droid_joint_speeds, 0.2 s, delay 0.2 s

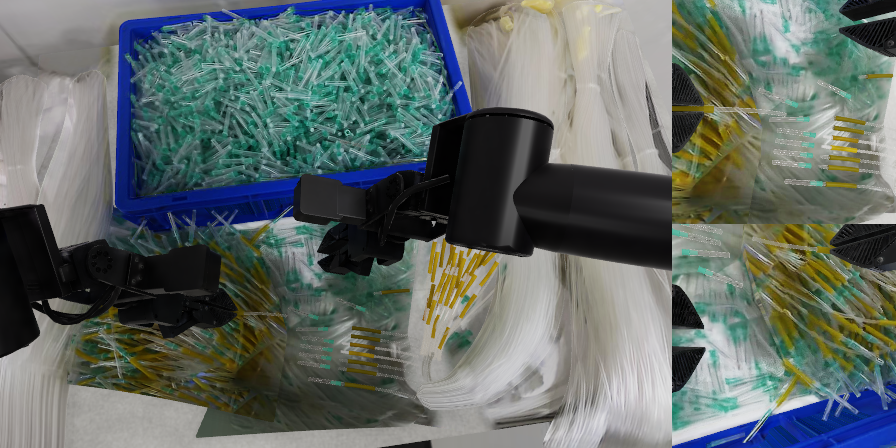R joints 85 -150 -77 -112 -66 48 21, 365 58 114, -4 44 -90, 99 11 1, 13. L joints 52 91 37 -148 43 47 -32, 263 194 110, 6 -43 -90, -99 -14 1, 4. Camera 157 17 803, 35 5 -93, 14 -99 0

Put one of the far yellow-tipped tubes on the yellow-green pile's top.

[0.07, 0.03, 0.03, -0.13, 0.00, -0.01, -0.13, 0.88, 0.13, -0.38, 0.14, -0.05, -0.50, -0.03, -0.48, 1.00]
